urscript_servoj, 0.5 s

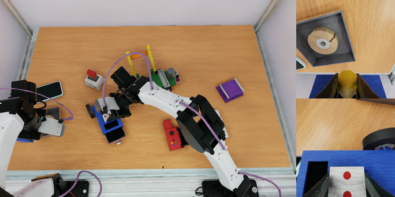R joints 46 135 104 -36 -43 -59, 277 152 56, -30 67 -67, 91 41 1, 36. L joints 10 74 54 -65 -14 104, 207 387 116, 4 26 -97, -100 6 -2, 20. Camera 0 -3 863, 40 -1 -92, -1 -100 1
servoj([0.7958, 2.3530, 1.8207, -0.6351, -0.7517, -1.0266]) # right
rq_move(156) # right
servoj([0.1682, 1.2867, 0.9359, -1.1341, -0.2525, 1.8148]) # left
rq_move(200) # left

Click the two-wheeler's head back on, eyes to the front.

servoj([0.7960, 2.3433, 1.8128, -0.6289, -0.7346, -1.0319]) # right
rq_move(167) # right
servoj([-0.2110, 1.1512, 0.9318, -1.3149, -0.2571, 1.6836]) # left
rq_move(239) # left
